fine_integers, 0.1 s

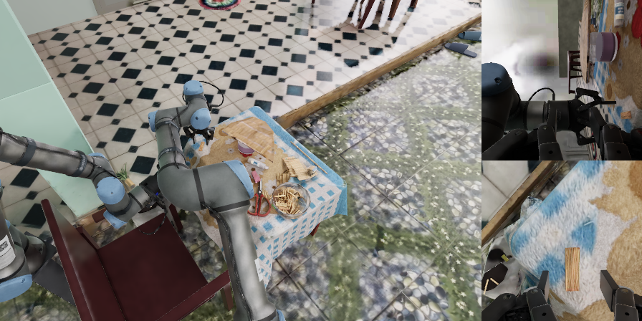R 733 63 33, 0 0 -100, 27 -96 0, 55. L 513 21 150, 96 -26 0, 0 0 -100, 37. Camera -53 -496 1087, 57 26 -78, 42 -91 0
73291,6292,3307,-31119,-4237,-22,5545,51303,2058,15018,-10693,13994,-14057,3664

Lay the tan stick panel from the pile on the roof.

73255,6385,2146,-31099,-4386,-20,5555,51308,2062,15014,-10694,13993,-14061,3649
